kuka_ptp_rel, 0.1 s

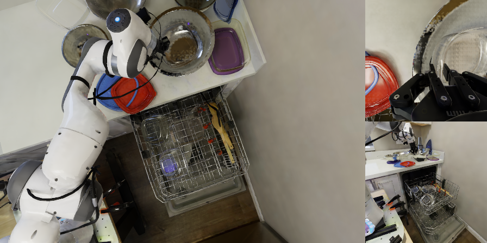R joints 31 50 18 -60 -26 120 138, 642 522 88, 25 2 -97, 96 8 25, 22. Camera 570 145 979, 5 10 -99, 91 -41 0

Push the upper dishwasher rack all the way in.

PTP_REL {A1 -0.03, A2 -0.03, A3 0.03, A4 -0.09, A5 -0.04, A6 0.03, A7 0.05}
GRIP(22.2)
